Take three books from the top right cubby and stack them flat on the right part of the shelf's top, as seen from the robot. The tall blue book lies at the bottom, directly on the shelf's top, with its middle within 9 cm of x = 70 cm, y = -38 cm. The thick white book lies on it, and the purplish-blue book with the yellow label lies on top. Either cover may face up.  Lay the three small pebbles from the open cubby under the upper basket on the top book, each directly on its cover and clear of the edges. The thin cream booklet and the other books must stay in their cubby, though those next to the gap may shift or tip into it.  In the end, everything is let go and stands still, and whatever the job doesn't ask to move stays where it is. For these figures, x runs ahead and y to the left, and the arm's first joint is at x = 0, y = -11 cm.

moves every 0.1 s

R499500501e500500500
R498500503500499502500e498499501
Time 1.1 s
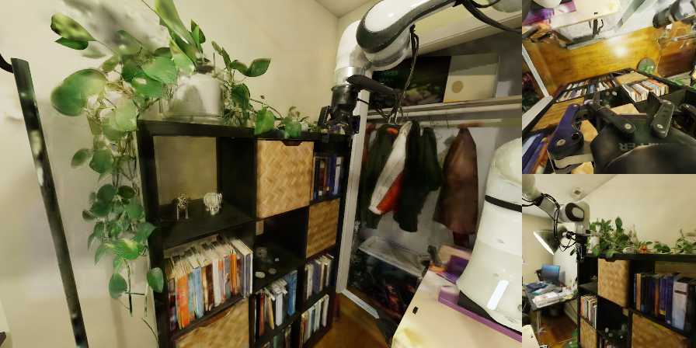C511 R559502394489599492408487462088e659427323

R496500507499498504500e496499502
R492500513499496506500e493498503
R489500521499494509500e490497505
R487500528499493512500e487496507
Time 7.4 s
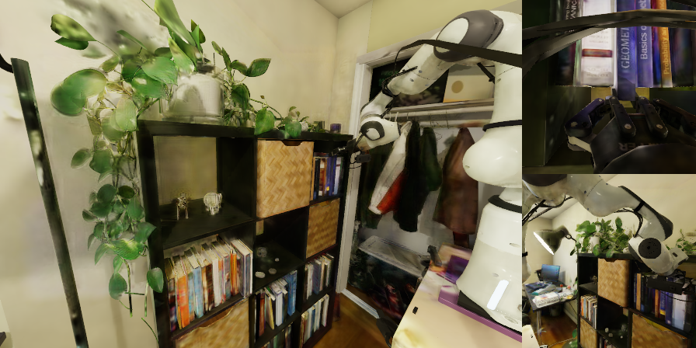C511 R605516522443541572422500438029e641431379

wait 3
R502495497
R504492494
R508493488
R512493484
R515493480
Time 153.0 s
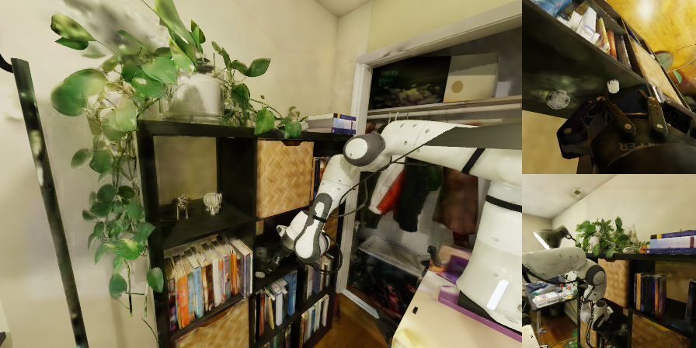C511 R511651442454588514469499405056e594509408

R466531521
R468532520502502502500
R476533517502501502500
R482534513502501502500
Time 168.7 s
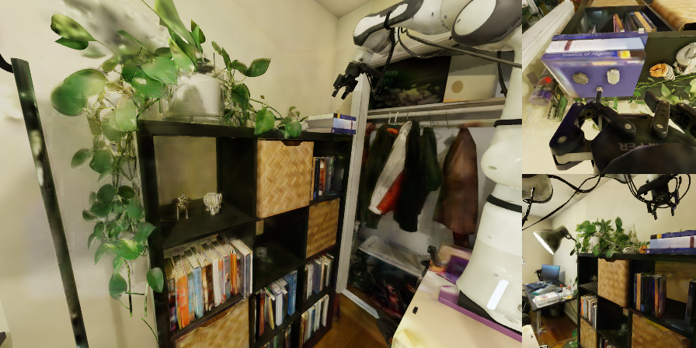C511 R602438507471585544416500445085e640427367

R510485477497503498507
R506497489497503498500
R504505495496503497500
R504507496496503497500
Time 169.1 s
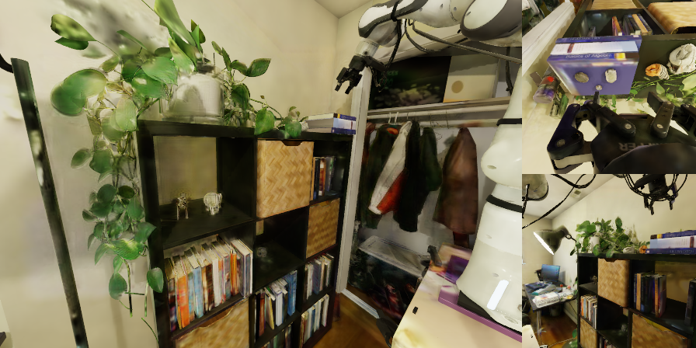C511 R603435503471585544416500446088e641426364

R504505497496503497500
R503503498497502498500
hold
R500498501
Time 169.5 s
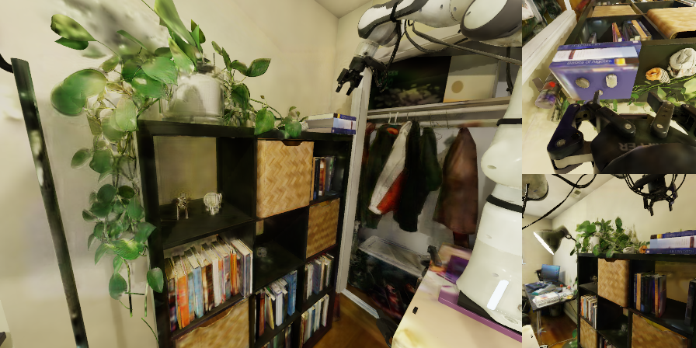C511 R604437502473587542415499447088e641426364

R499497502
R499497503
R499498503
R500499502
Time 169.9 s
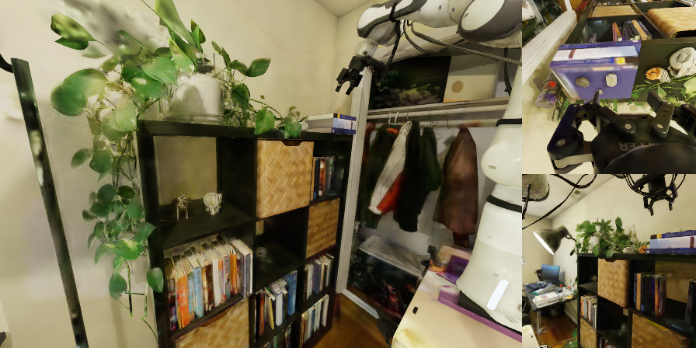C511 R604436503474587542415500447088e640426365

hold
hold
hold
hold
hold
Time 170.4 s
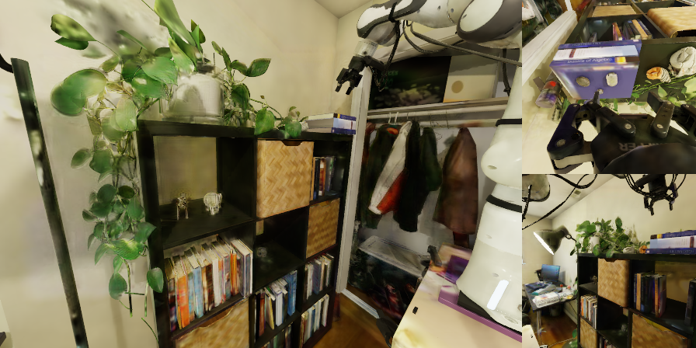C511 R604436503474587542415500447088e640426366

hold
hold
hold
hold
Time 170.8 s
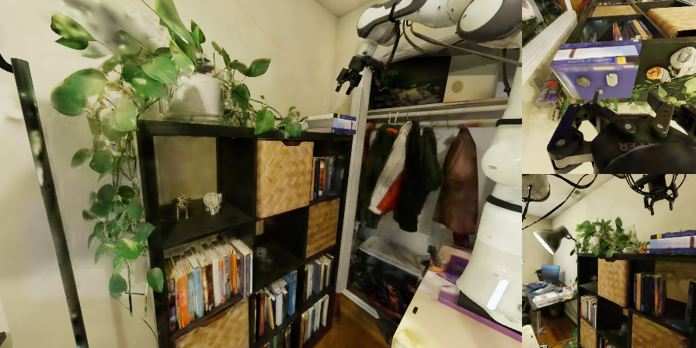C511 R604436503474587542415500447088e640426366

hold
hold
hold
hold
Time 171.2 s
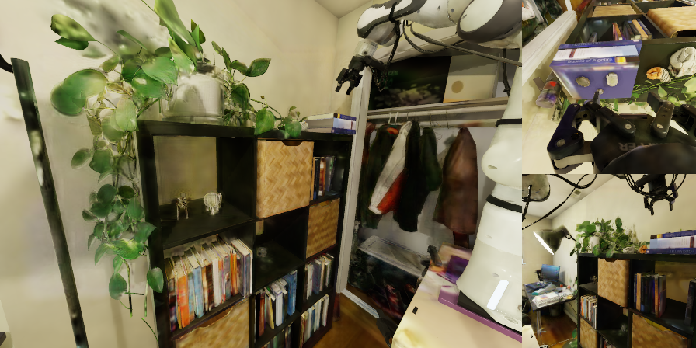C511 R604436503474587542415500447088e640426366

hold
hold
hold
hold
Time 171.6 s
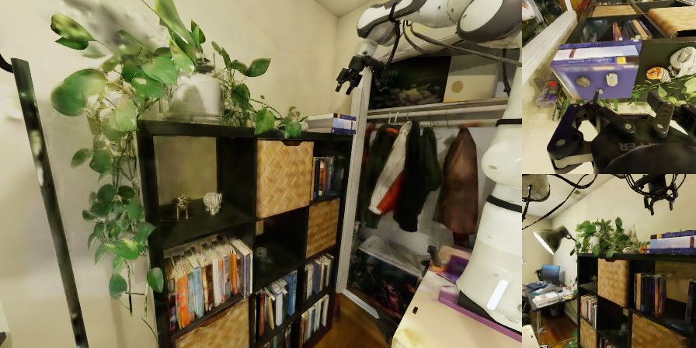C511 R604436503474587542415500447088e640426366

done
